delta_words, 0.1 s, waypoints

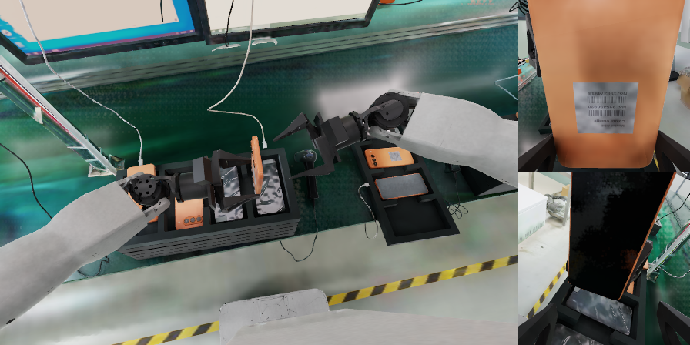R 53 453 263, -91 26 -31, -39 -35 85, 81. L -21 489 233, 99 1 15, 14 17 -97, 75. Base. Head -9 63. Camera 803, -1 89 45, 100 1 0

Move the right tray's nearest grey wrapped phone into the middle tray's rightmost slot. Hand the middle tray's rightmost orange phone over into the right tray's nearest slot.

R right 5 up 17 near 23 tipnear 12 cw 9 tipleft 10 open 1 L down 2 near 1 tipaway 0 close 40 B500500501
